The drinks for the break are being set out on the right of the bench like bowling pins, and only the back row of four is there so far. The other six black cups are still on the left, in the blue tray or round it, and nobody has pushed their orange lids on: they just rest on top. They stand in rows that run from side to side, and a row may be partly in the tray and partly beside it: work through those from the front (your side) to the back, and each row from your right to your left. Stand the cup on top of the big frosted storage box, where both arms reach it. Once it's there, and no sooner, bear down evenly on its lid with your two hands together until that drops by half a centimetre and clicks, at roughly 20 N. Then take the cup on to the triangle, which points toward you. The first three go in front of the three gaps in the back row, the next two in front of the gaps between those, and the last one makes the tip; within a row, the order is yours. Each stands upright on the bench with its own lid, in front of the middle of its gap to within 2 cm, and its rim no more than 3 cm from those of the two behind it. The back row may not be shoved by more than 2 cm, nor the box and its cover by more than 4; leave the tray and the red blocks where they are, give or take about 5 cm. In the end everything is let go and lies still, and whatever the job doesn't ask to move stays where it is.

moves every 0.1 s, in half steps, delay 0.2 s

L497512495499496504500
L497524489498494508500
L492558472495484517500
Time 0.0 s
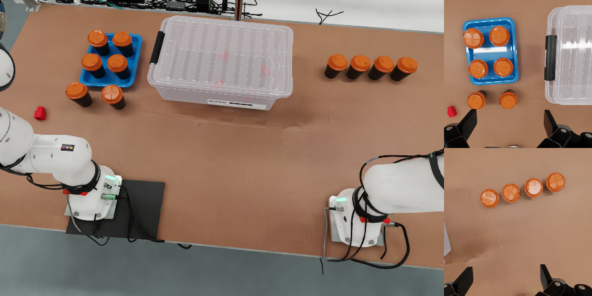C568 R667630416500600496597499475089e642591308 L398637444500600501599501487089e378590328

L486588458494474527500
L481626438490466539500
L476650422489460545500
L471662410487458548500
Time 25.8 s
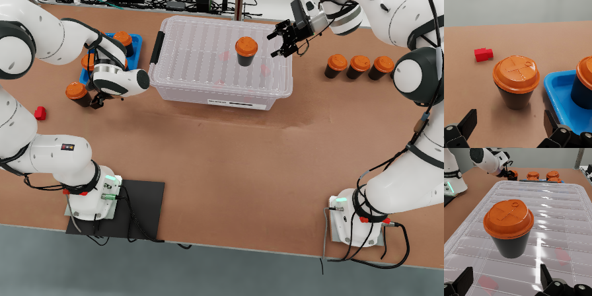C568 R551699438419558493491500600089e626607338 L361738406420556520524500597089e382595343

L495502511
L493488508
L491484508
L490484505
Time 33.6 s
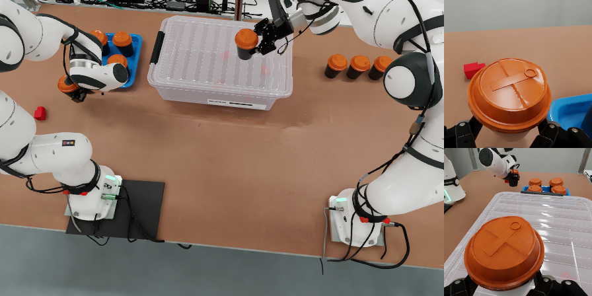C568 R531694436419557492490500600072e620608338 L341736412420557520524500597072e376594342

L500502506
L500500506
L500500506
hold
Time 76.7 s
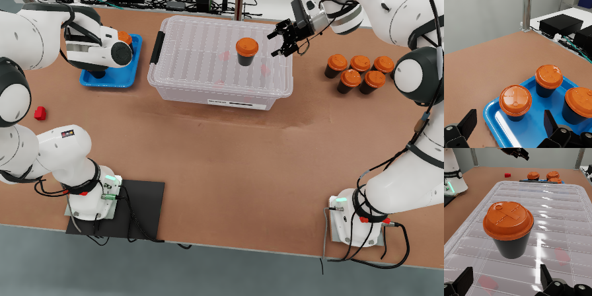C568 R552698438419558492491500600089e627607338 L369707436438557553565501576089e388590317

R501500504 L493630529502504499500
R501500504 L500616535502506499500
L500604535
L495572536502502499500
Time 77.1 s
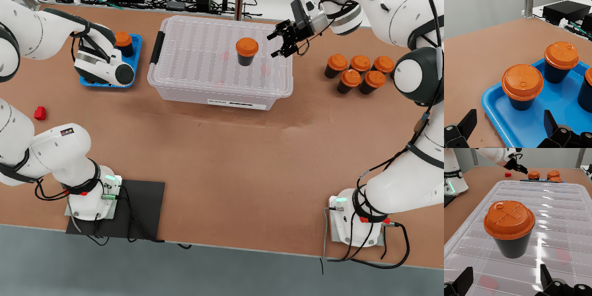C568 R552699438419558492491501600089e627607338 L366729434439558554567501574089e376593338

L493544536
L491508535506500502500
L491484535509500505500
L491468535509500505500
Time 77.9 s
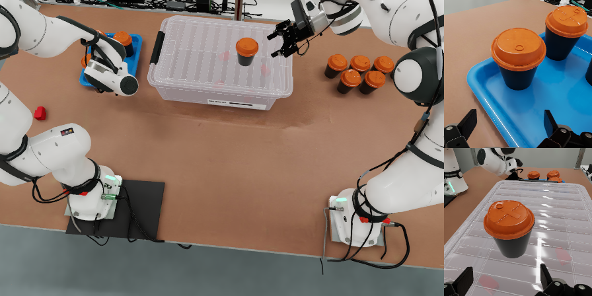C568 R552699438419558492491501600089e627607338 L367746435442561554568501573089e365602356

L493476517505500504500
L492482506
L494486500
L497490497
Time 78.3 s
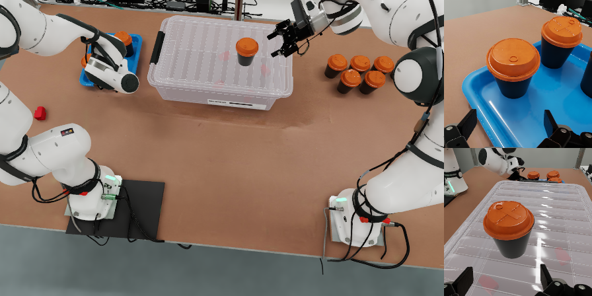C568 R552698438419558492491500600089e627607338 L366744439441558555568499573089e366601356

L497494495
L498498491
L498502491
L498504491
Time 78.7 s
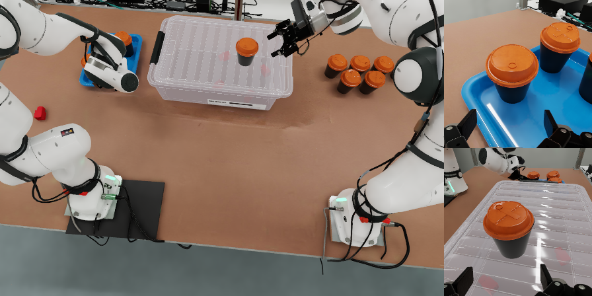C568 R552698438419558492491500600089e627607338 L366742440440557556568499573089e367601355

L500504494
hold
hold
hold
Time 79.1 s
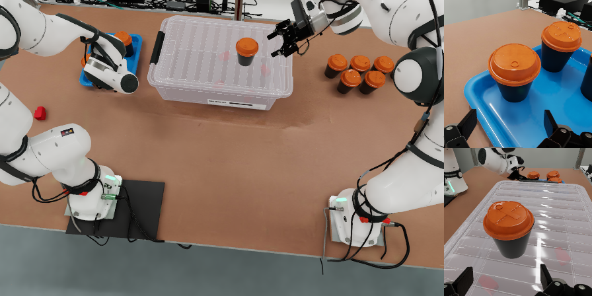C568 R552698438419558492491500600089e626607338 L365742439440557556568500573089e367601355

hold
R492502500 L496502505
R485504500 L493504510
R471506498 L481508521
R459510498 L474512532
R450512499 L469514541
R448516501 L467520546
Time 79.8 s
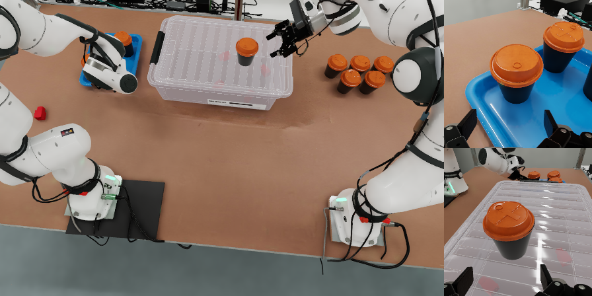C568 R550699438419557491490501600089e626607338 L364742439440557556568500573089e366601355

R449516503 L469526547
R451514502 L472532546
R463510505 L478538537495500496500e446538540
R473508506 L484540531495500496500e446538540
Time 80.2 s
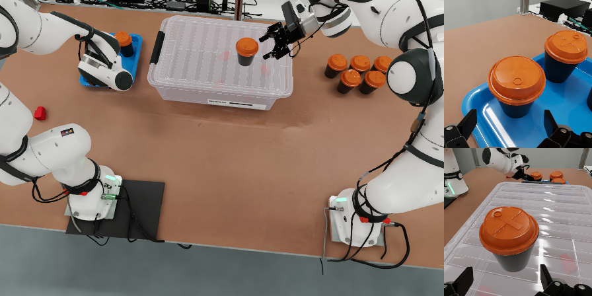C568 R543701437419557491490501599089e624609339 L358741443439555557568499573089e365601355

R484504506 L491540524495500496500
R492502506 L498534520495498496500
R494502506 L502530520
R494500506 L505524518
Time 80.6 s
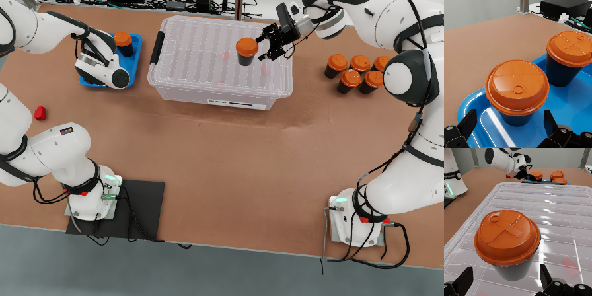C568 R539702437419557490489501599089e622610340 L355742446440556557568500573089e362603357

R494500506 L504524516
R494502505 L502524515
R487504500 L495526517e457528525
R482506499 L488528517e455530524
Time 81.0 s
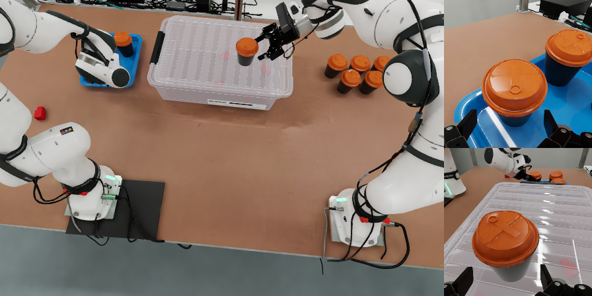C568 R539702437419557492490501600089e622610340 L356743447440556557569500573089e361604358

R474508496 L482528518
R468510496 L478526518
R467510498 L480522519
R469510499 L483520520
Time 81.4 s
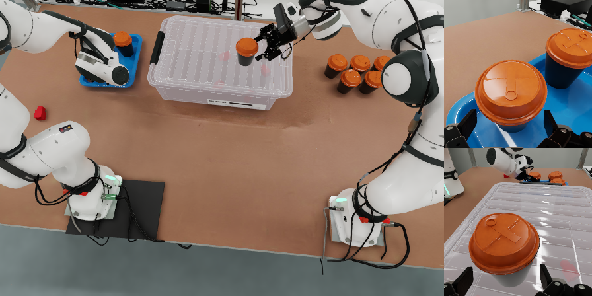C568 R536703437419558492491501600089e621610340 L353745450440557556568500574089e356607360

R479506500 L490516514
R487504500 L494514506
R495502503502500501492 L498512501500502500492e482512505
R499500502502500501492 L499510498500502500492e482510503
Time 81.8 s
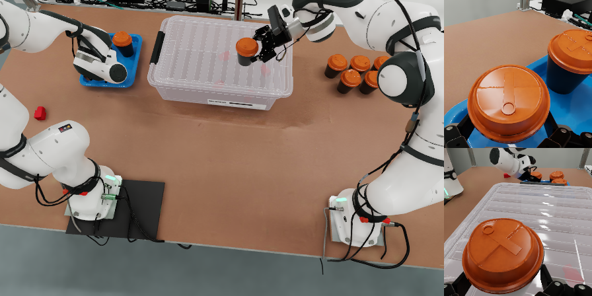C568 R531704436419558492491501600089e619611341 L351746453440557555567500574089e353609362

R499500502502500501488 L499510496498502499488
R500500500502500501495 L502510494
R500500500500500500491 L503506497498500499492
R500500500500500500495 L503504497
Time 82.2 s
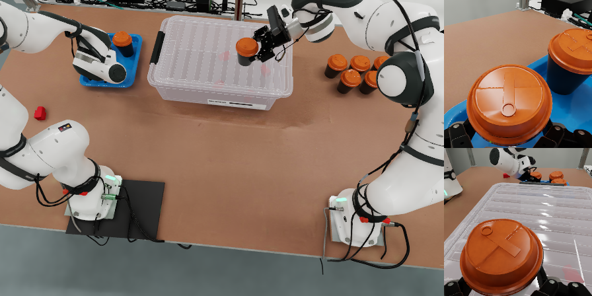C568 R531704437419558492491501600079e619611341 L350747454440557556568500573078e351610362

R500500500500500500477 L501502498500500500477
R501502498500500500481 L501504498500500500480
R501490498500500500460 L501490498500500500460e490496491
R501480498500500500460 L501476498500500500460e494486479
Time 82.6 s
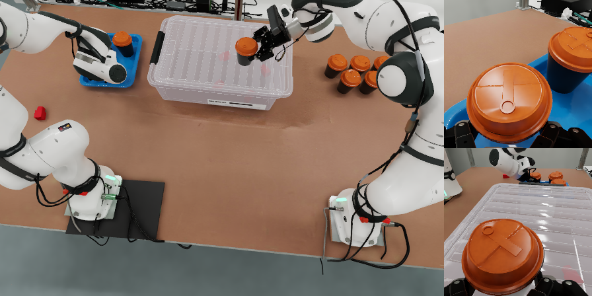C568 R531704437418557493491500600072e619611341 L350748454440557556568500573073e350610363

R501458498500500500460 L499450498500500500460
R501438498 L495426494
R502436494 L495424490
R506440487 L494426486
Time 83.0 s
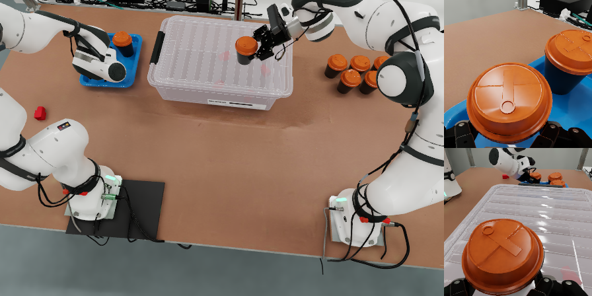C568 R530703438418557493492500600072e619611341 L351746455441558556569499573073e349610361

R510458482 L496440480
R510474480 L496456478
R513484479497496497490 L497468476
R513488479497496497490 L498476479
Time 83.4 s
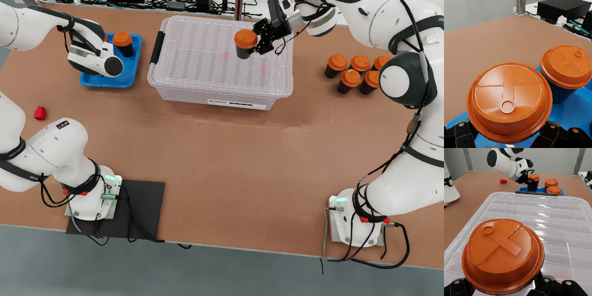C568 R529696439417556495493499600072e619610339 L350739456441557557569499572073e350606357

R513488479497496497490 L498478479
R512488481497496495490 L498478480
R513488483 L496474486
R514490488 L494472492
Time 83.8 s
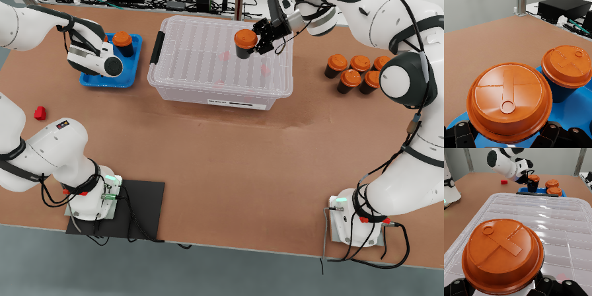C568 R529696439417556494492499600072e620610339 L351739455441558556569500573073e351605356

R512494489 L494476498
R509502492 L498484501
R506506495 L501494504
R501506498 L503502503
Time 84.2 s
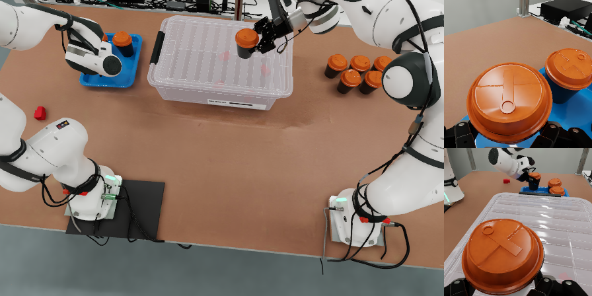C568 R530694437418557492491500600072e620609338 L350736453440558556568500573073e354603354

L503506503
L501508502
L501508502
L499508502
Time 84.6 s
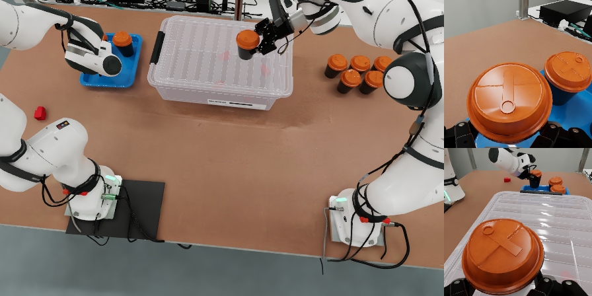C568 R531694436419558492491501600072e620608337 L350735453440557556568500573073e355602353

L499508504
L499508504
L499508504
L501506504
L501506504
L501504504
L501504504
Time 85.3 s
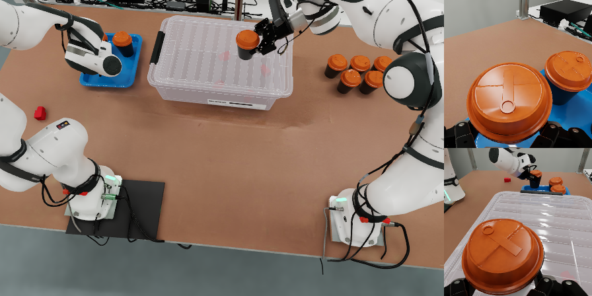C568 R531694436419558492491501600072e620608337 L350735453440557556568501573073e355602353

L500502506
R501500504 L500500506
L499498504
hold
